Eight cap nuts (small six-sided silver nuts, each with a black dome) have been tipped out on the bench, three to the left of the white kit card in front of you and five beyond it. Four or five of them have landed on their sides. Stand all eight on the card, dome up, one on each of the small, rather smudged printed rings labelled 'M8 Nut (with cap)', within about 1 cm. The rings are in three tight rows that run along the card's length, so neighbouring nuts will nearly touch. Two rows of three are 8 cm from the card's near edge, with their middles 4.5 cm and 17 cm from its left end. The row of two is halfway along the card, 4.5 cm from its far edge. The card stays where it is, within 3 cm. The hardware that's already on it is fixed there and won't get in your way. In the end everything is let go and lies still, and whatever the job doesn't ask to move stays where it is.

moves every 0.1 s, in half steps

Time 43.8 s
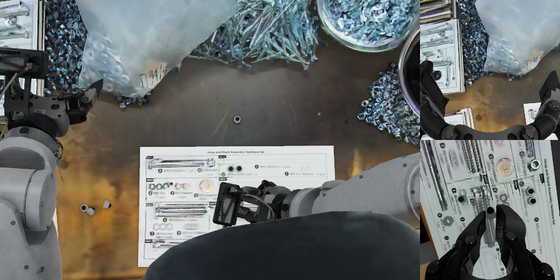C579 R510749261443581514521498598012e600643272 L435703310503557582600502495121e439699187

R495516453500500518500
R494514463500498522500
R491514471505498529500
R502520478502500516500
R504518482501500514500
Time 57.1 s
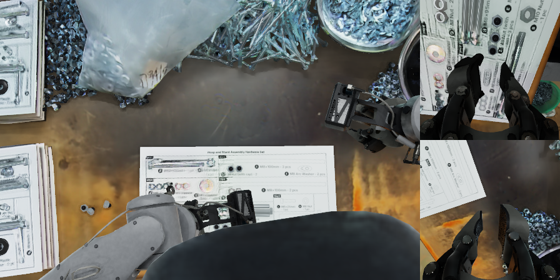C579 R559729296460591514530499595020e631625243 L494754250529596504518499402020e413690200

L430476517501508512500
L430478515501506512500e449462525
L428482513499506512500e447458529
L426484515501508512500
L428486513501506512500
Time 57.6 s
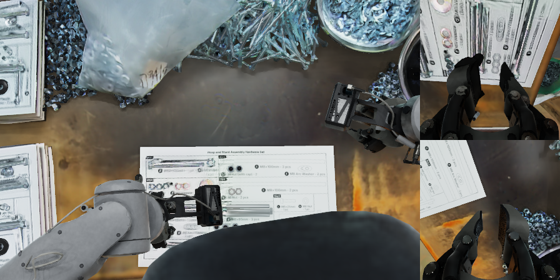C579 R559729296460591514530499595020e631625243 L476750253519598502511500401020e402682204

L428488513499506512500
L426490515499506512500e456452518
L426490515501506512500e456448520
L424494513501508514500
L429496511501508512500
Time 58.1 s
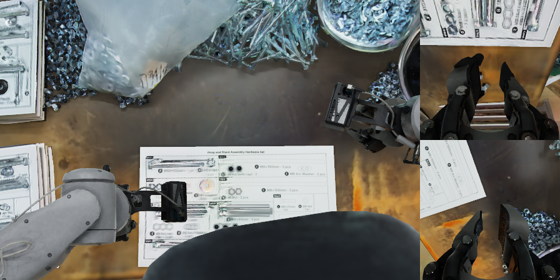C579 R559729296460591514530499595020e631625243 L460749255510600500505500400020e393673206

L429500511501506512500
L426502513501506514500e473460509
L434502514501506514500e477460514
L447502511501506512500
L459502508501506512500
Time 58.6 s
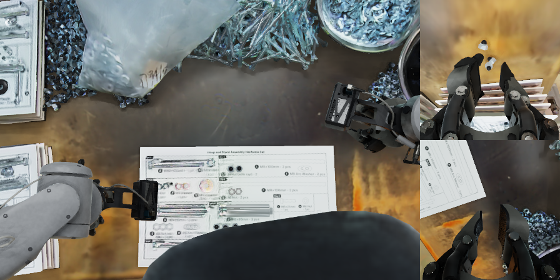C579 R559729296460591514530499595020e631625243 L444750258499600501499501400020e388665207

L463504504500508516500
L476502504499506512500e496482520
L488500503499506510500e497482526
L479500506502508516500
L481502506502510516500
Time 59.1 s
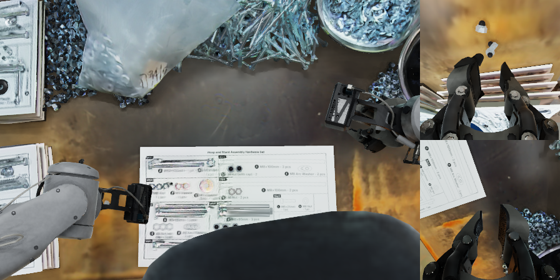C579 R559729296460591514530499595020e631625243 L437751258485599502491500400020e388663211

L488502503500510516500
L487500505502510516500e505490533
L490502503502510516500e504484539
L485502507502510516500
L489504505503508512500
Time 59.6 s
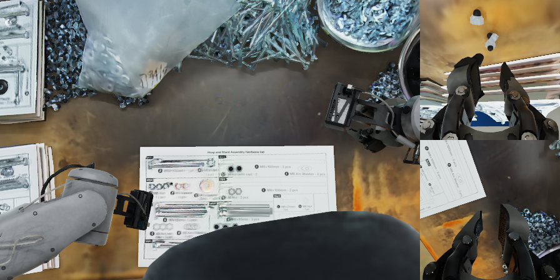C579 R559729296460591514530499595020e631625243 L433752259471596505483500401020e390662217

L494502503501504506500
Le499488512
Le497488512
L498496504
hold
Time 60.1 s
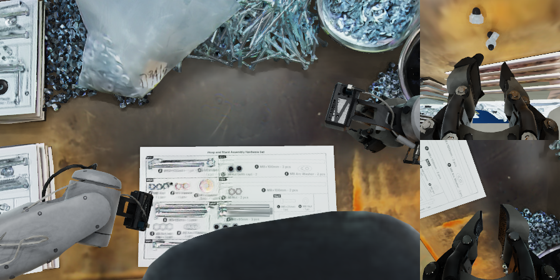C579 R559729296460591514530499595020e631625243 L433752259470595506482500402020e390661219

hold
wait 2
L500518500
L500536500500504500500
L502538496
L503530494e506498517
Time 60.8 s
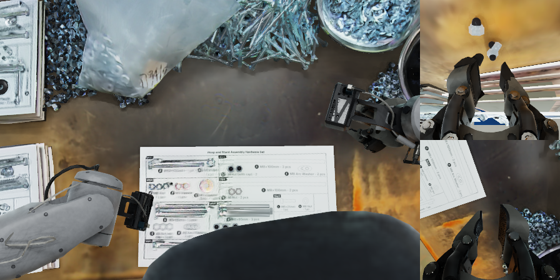C579 R559729296460591514530499595020e631625243 L433757259470595506481500402020e391663219

L504526496e506494521
L500522502
L502518502
L502512500
L504508498500502500488
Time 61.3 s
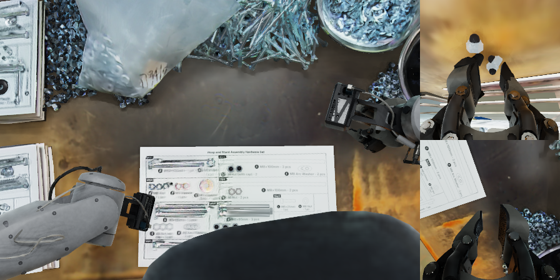C579 R559729296460591514530499595020e631625243 L433762260470595506480500402020e392663222

L502504498500502500488
L502502496498500498493e499494508
L502502496498500498495
L502502498500500500495
L502502498500500500495
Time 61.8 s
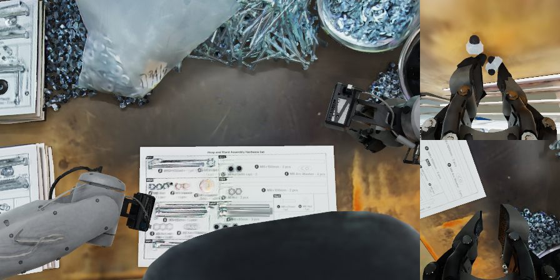C579 R559729296460591514530499595020e631625243 L433762260470595507480500402013e392662223

L502480498
L502458498
L502466504
L501486506
hold
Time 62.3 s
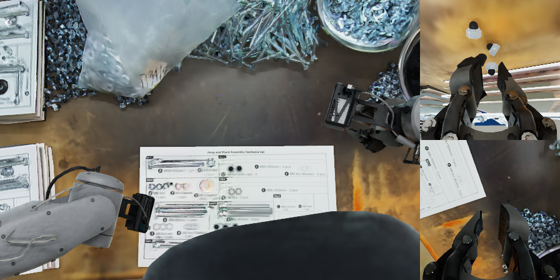C579 R559729296460591514530499595020e631625243 L433757259470595506480500402013e391660222

hold
hold
hold
hold
hold
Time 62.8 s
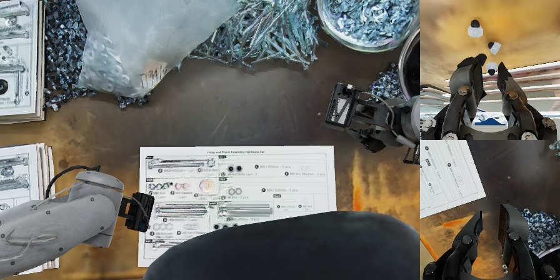C579 R559729296460591514530499595020e631625243 L433757259470595506480500402013e391660223

hold
L527488495
L553476489
L573478489
L575484489e535508550
L576486487e543490571
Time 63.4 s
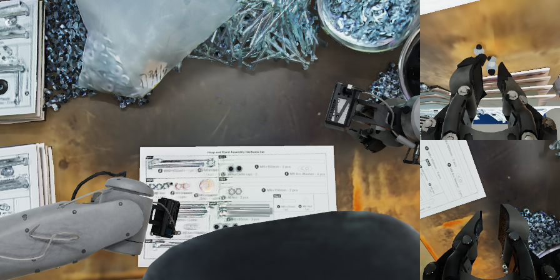C579 R559729296460591514530499595020e631625243 L445753256470595506481500402013e396662228

L549490495
L547496497
L561502490e554490562
L573502489e569488571
L546500499502502502490
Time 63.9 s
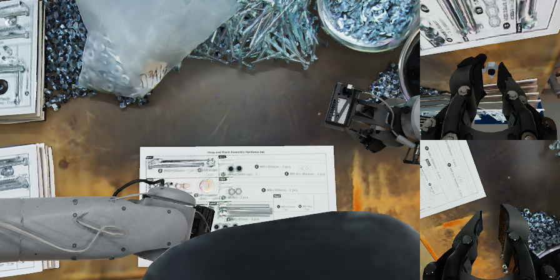C579 R559729296460591514530499595020e631625243 L461752253470595506481500402013e408660243

L547508497
L553512491
L552512487e555496536
L537512492e549490531
L530512501502500500490
